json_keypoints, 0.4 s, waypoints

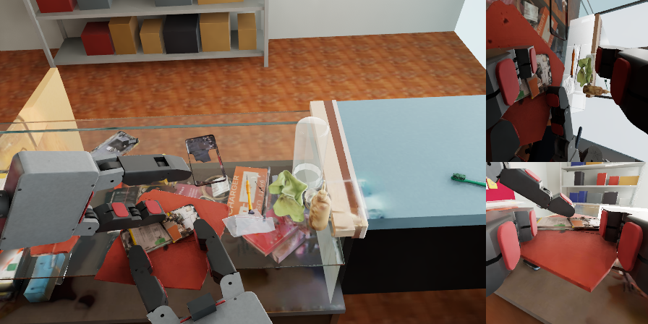R 455 144 9, 91 42 -6, 42 -91 0, 106. L 538 150 67, 49 -71 -51, 8 -54 84, 106. Camera -3 -2 676, 71 0 -71, -3 -100 -3
{"right": {"points": [345.8, 94.1, 15.5, 428.5, 201.3, 8.7, 481.0, 86.8, 8.7]}, "left": {"points": [479.0, 234.9, 127.2, 543.2, 115.8, 119.3, 532.5, 183.6, 13.7]}}

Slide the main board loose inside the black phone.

{"right": {"points": [345.5, 94.4, 15.5, 428.3, 201.5, 8.7, 480.7, 86.9, 8.7]}, "left": {"points": [475.6, 239.7, 127.0, 536.2, 118.7, 119.2, 527.5, 186.8, 13.5]}}
